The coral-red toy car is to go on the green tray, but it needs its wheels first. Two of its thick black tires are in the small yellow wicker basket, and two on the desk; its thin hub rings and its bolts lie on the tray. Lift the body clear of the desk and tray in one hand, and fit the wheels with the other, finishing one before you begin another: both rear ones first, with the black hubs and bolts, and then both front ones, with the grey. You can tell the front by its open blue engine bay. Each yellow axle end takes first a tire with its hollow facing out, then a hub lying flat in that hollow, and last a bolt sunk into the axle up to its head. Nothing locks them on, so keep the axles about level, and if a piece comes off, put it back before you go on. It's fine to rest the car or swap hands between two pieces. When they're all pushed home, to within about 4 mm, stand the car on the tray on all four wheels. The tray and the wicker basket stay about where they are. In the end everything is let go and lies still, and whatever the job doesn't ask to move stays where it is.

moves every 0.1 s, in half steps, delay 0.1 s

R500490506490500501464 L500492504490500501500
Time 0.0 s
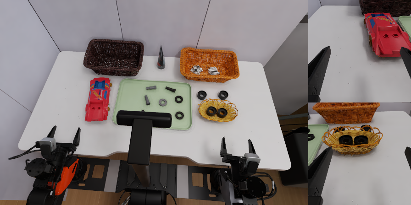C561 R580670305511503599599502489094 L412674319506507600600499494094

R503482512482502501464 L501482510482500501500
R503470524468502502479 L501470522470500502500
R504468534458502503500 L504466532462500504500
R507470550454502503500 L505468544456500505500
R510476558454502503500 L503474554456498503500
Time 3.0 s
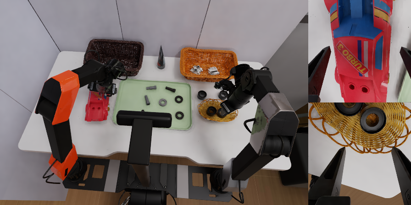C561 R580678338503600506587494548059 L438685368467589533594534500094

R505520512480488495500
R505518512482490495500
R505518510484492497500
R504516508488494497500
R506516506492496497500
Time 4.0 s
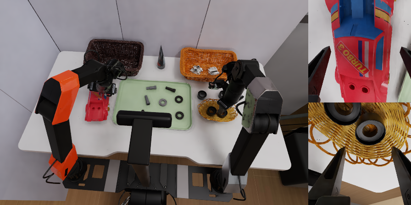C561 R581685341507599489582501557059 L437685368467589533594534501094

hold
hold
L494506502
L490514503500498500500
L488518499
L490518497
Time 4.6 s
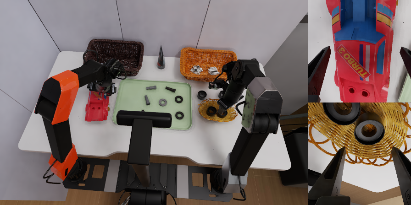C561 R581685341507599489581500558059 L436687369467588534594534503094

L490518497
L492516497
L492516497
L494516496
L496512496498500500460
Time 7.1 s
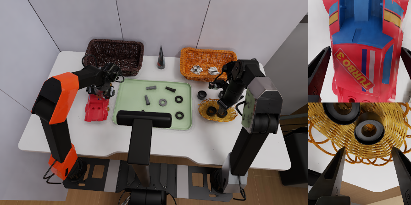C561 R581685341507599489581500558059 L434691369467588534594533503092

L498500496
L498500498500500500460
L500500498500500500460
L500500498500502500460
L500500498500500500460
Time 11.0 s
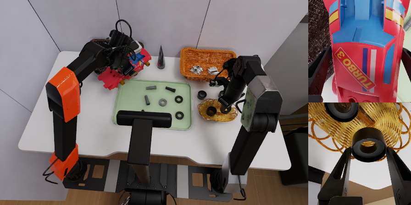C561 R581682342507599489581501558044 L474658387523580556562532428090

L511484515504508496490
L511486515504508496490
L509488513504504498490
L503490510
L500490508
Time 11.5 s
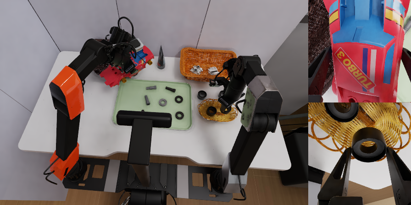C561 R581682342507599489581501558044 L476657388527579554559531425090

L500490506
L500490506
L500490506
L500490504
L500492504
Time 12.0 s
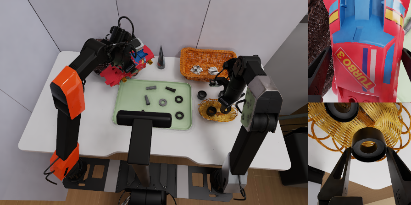C561 R581682342507599489581501558044 L476656389528579555559532425090

hold
hold
hold
hold
R478496505508500503490
R457490511516498507490
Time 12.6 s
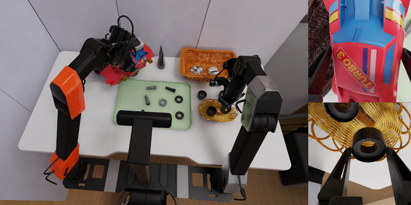C561 R581682343508599490582500558044 L476656389528578556559532426090

R437484516525496510490
R429478516529496512490
R443482512525496510490
R440484510525496510490
R433484512527496514490
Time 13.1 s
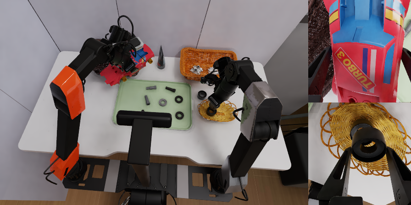C561 R567679348500599510581494558044 L476656389528578556559532426090

R438484510523494513490
R440484510525494512490
R431486514529494514490
R440488510523494513490
R440490510523496513490
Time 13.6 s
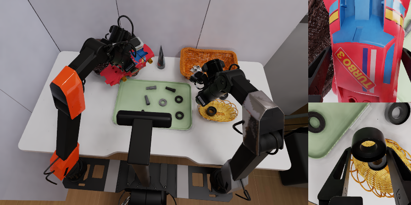C561 R551676352489594531579490560044 L476656389528578556559532426090

R431490514527496514490
R438492508523494511490
R442492508523494513490
R435492512525496514490
R440494508521496513490
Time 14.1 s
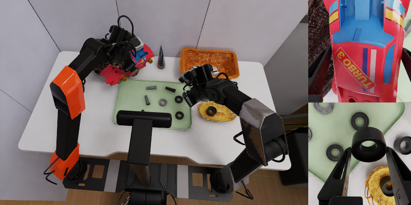C561 R535674356477584550580486559044 L476656389528578556559532426090

R438496508521494513490
R433496512525496514490
R440498508521496511490
R440498506521494511490
R431496510525496514490
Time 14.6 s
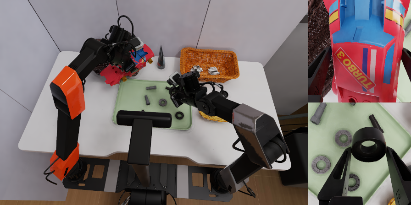C561 R522671359468570564579483558044 L476656389528578556559532426090

R440498504521496513490
R440504502519494511490
R432498506523496515490
R440502502519496513490
R440506498519496511490
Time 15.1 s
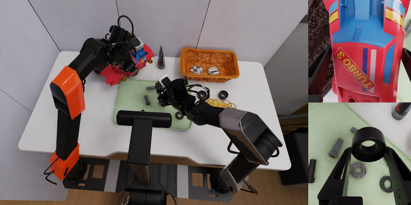C561 R505668361458549577580480557044 L476656389528578556559532426090

R432502500523496515490
R442504498517494511490
R444510497519496511490
R434500498525498516490
R445508493517496509490
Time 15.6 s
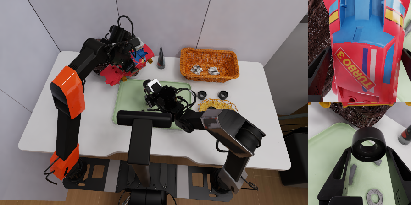C561 R492664362452528584582480553044 L476656389528578556559532426090

R449516493514496507490
R448504495521498511490
R445506491519496511490
R454516497512496507490
R464514502510498505490
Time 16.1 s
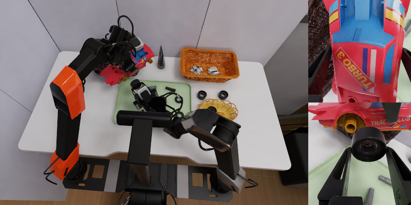C561 R480663361449508586583480552044 L476656389528578556559532426090

R470510502510498505490
R474506502508498503490
R478508501506498504490
R482506505
R484508507
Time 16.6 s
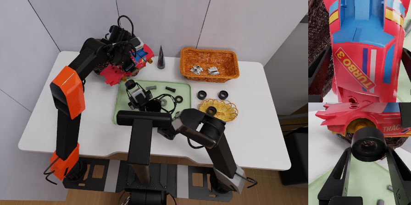C561 R474665362448500585584480551044 L476656389528578556559532426090

R487506509
R489504509
R494504506
R498504502
hold
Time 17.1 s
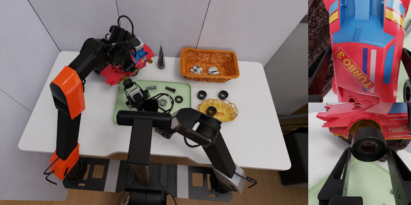C561 R472665364448500585584480551044 L476656389528578556559532426090

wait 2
R492504506502498502490
R489506513
R489508513
R493506514
R495504512
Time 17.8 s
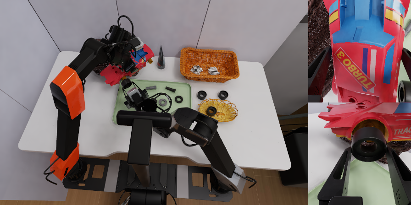C561 R470666365447498585583481552044 L476656389528578556559532426090

R497502510
R500498508
R502492506
R500492502
R496496500
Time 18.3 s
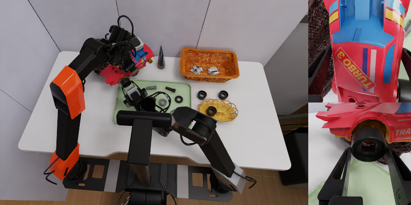C561 R469667366447499585583480552044 L476656389528578556559532426090

R496498502
R500494506
R499496508
R497500508
R499500508
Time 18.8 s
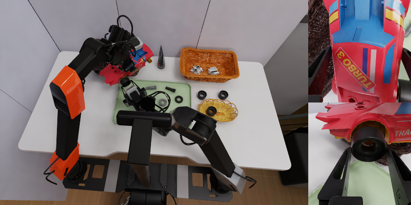C561 R469666367447499585583480552044 L475655390527578556559532426090

R500500506 L502502498
R502500506 L504502496
R502500504 L504502496
L502500496
L502502496
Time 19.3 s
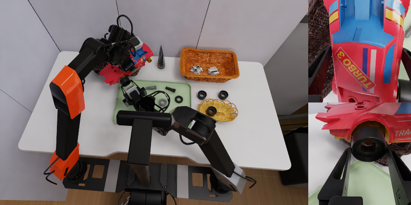C561 R469666367447499585583480552044 L475655390527578557559533426090

L502502496
L504500496
L502500496
L502502496
L502502496
L502500496
L502500498
R508498496
R513496487 L502502498
R510498493
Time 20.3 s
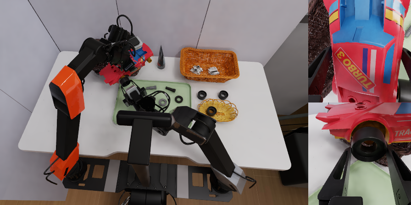C561 R469667367446498584583480552044 L475656389528579555559532425090

R502500500 L500498504
R502496504 L496498506
R506490504 L496498506
R500492500 L496498504
R494496496 L496500502
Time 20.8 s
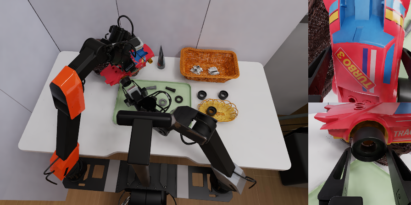C561 R470667367446499584583480552044 L476655389528578556558532425090

R496494498 L496500502
R500492502
R498494502
R496498504
R498498504
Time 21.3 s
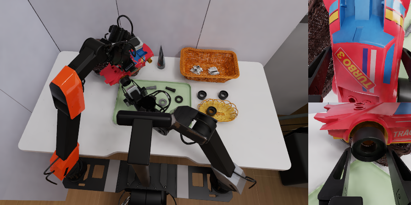C561 R469666368446499584583480552044 L476656389528578556559532426090

L498498504
L496498504
L498498504
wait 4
R496498502496502498490
R494496506494502496490
R493496510492502495490
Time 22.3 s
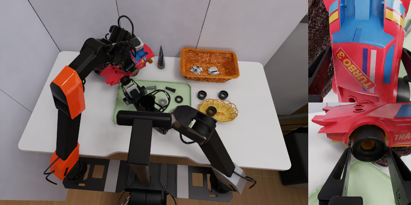C561 R468666369448501585583480552044 L476656389528579555558532425090

R493496510492502495490
R496498506494500496514
R498498502498500500512
R500498500500500502508
hold
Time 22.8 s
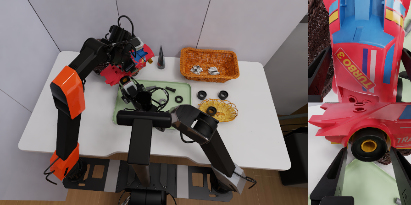C561 R468667370448506585583479552055 L476656389528578555558532425090

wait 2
R503500488
R509500477
R507502482
R505500486
R503498484
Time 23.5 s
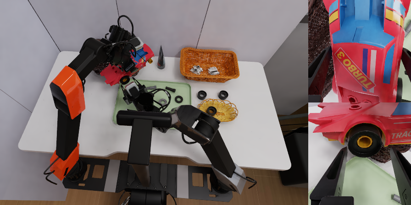C561 R470666369450505586584480550055 L476655389528578555558532425090

R501498488500498498479
R498498492500498500479
R498500494500498500489
R496502494
R496502494
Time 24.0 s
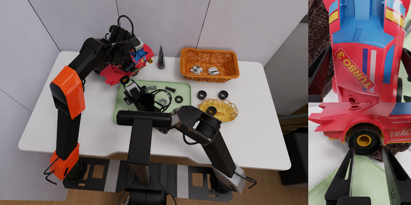C561 R470666368449505586584480550035 L476655389528578555558532425090

R498502494
R494500500
R493498508
R493500510
R493498512
R491502515
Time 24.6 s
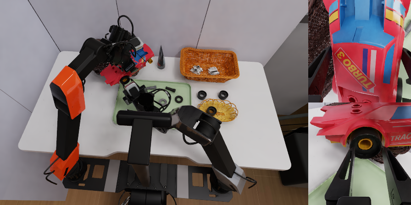C561 R469665368449505586584480551035 L476655389528578555558532425090

R491504515
R493504512
R497504508
R500504508
R500504506
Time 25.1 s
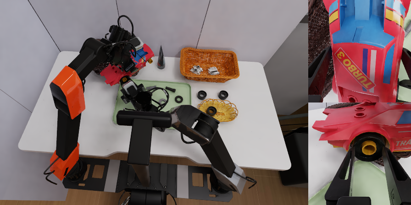C561 R467665370448505585583480552035 L476655389528578555558532425090

R500504506
R502502506
R502502506
R502502504
R502502504
R502502504
hold
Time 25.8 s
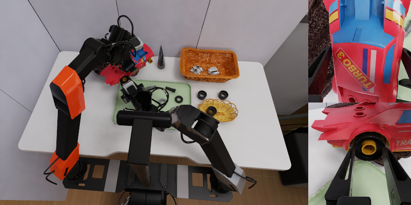C561 R467665370448505585583480552035 L476655389528578556559532426090

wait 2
R504498494
R507498488
R513496477498500498500
R518498467
R528496466492496493520
R534504470485494485520
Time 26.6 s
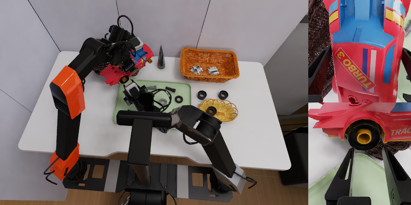C561 R472668367449511586583478552044 L476656389528578555559532426090

R537502478479494479510
R539500482475494478500
R545500485475494478500
R543494485477494479500
R543498483477494477500
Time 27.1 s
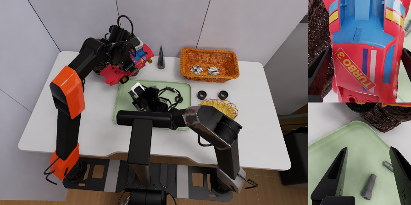C561 R482675363451542576573473562054 L476656389528578555559532426090

R543500481477494477500
R547502481475494478500
R549504479475494478500
R549504479477494477500
R549508477476492475500
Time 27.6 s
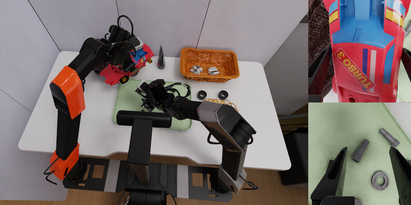C561 R493679358459567562565474571054 L476656389528578555559532426090

R549510477474492476500
R551512477472494476500
R551512477474494476500
R549514475474494476500
R548516473472494476500
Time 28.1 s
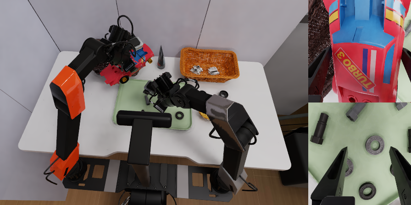C561 R508683352476589540554478581054 L476655389528578555559532426090

R549516475470494476500
R551516477470494476500
R549516477470494476500
R549516477470494476500
R543514479475494478500
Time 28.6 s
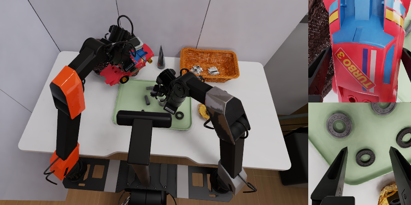C561 R520686346494598517547488588054 L476655389528578555559532426090

R527510488483496485500
R521508491485496489500
R521508491487496489500
R519508491487498489500
R515508491489496491500
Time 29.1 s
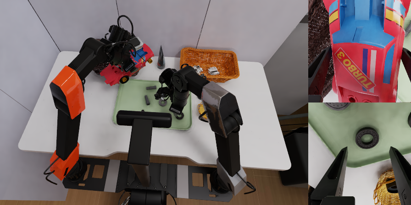C561 R529688342507600500543497590054 L476655389528578555559532426090

R512506495494496494500
R510508495496498494500
R510508495496498494500
R510510495494498494500
R510510495494498496500
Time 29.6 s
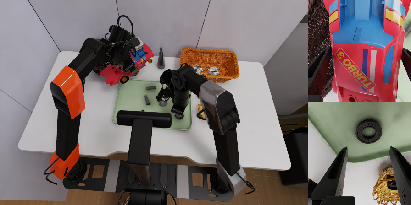C561 R531690341511599495542500591054 L476655389528578555559532426090

R504508498
hold
hold
hold
hold
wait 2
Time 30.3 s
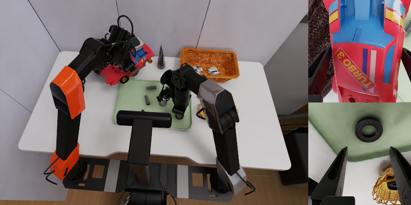C561 R532691341512599493542501591054 L476655389528578555559532426090

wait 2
R496510500
R492520500
R494516500
R496516500
R496518500
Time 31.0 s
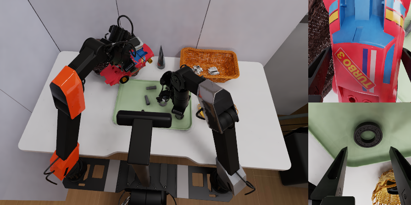C561 R532694342512599494542501591054 L476655389528578555559532426090

R498520498
R498518498
R498514500
R498514500
R498514502
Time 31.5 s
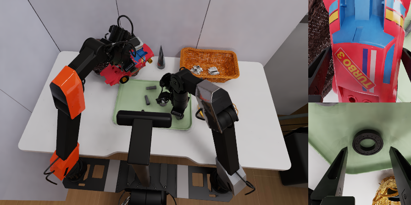C561 R531697342512599494542501591054 L476655389528578555559532426090

R500510500
R500506500
hold
hold
hold
R500502500500500498474
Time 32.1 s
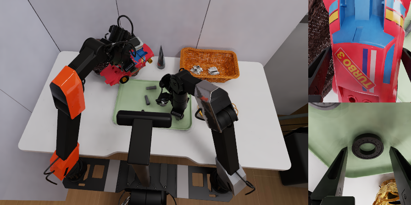C561 R531699342512599494542501591054 L476655389528578555559532426090

R500500500500500498474
R500500500500500500486
R500500500500500500489
R500500500500500500489
R500500500500500500489
R498490498
R498482498
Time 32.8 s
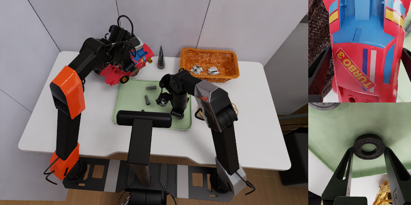C561 R531699342512599493541501591039 L476655389528578555559532426090

R498472498
R498468498
R500468498
R500470496
R500480498
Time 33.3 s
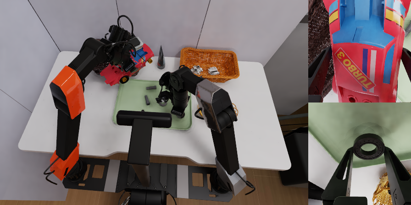C561 R532694341513599492541502591039 L476655389528578555559532426090

R498490500
R498494500
R498494500
R500496500
hold
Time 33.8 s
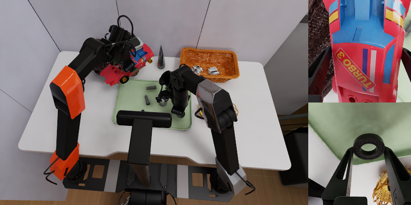C561 R532692341513599492541502591039 L476655389528578555559532426090

hold
hold
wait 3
R486496505506502506490
R474492508515504513490
R461484512521506521490
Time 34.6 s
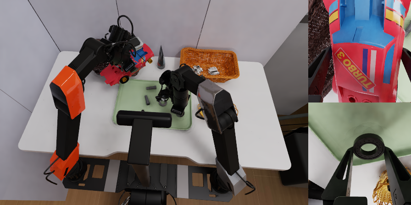C561 R529691342509600498543498590039 L476655389528578555559532426090

R453476513526506526490
R449474517528506528490
R449474515528506530490
R447476517528508530490
R447476515528508528490
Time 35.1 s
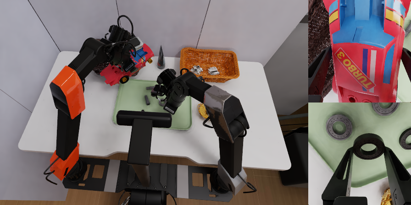C561 R518687347488597519551489585039 L476655389528578555559532426090

R447476517526506528490
R449478517526506528490
R449478519528506530490
R449480517528506528490
R451480519526508528490
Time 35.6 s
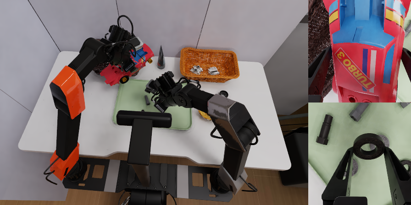C561 R503681353464582545562484577039 L476655389528578555559532426090

R449480519526508528490
R451484517526508528490
R449486515524506529490
R453486513524506527490
R453486515526508528490
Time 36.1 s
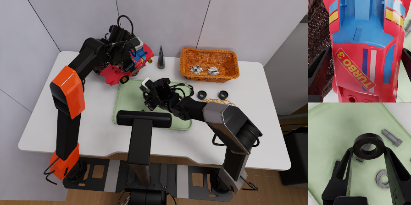C561 R491674358451559564571485569039 L476655389528578555559532426090

R455490511524508527490
R457496511522506527490
R458494509522506527490
R460496508522508527490
R460498506522506527490
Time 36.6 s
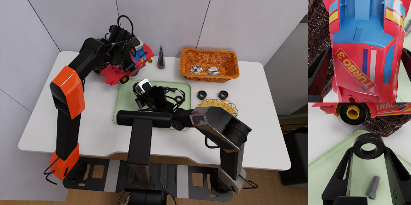C561 R481666362444527578579491560039 L476655389528578555559532426090

R462502506520506525490
R476512503511504513490
R478516505506502508490
R481510509509504509490
R481508509508504507490
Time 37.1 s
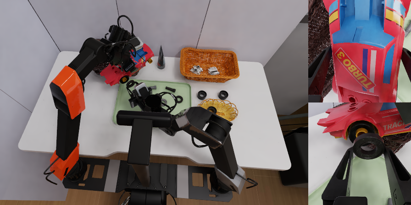C561 R474664364445506583583497556039 L476655389528578555559532426090

R482508507506502506490
R487508509
R489510513
R491510515
R491508515502500500490
